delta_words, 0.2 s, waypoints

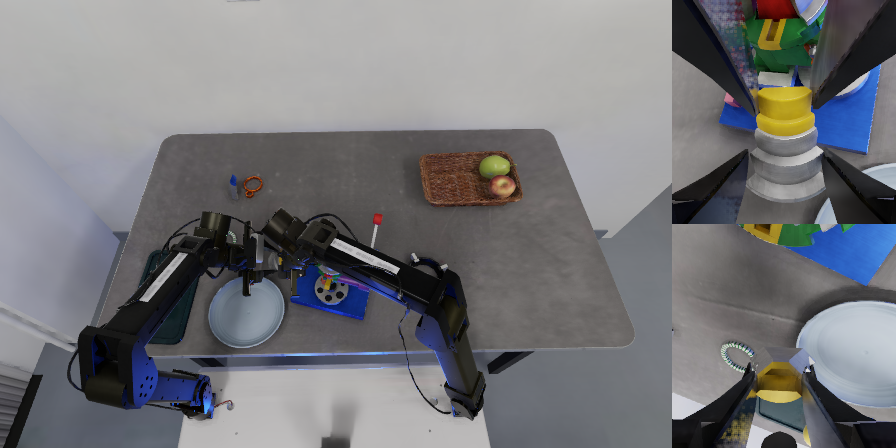R -142 800 411, -36 87 33, 1 36 -93, 27. L -175 832 421, 64 73 26, 2 32 -95, 44. Camera 986, -2 85 53, 100 3 0

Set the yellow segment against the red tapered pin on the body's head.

R down 1 tipaway 0 open 13 L down 2 away 1 ccw 1 tipleft 1 close 44
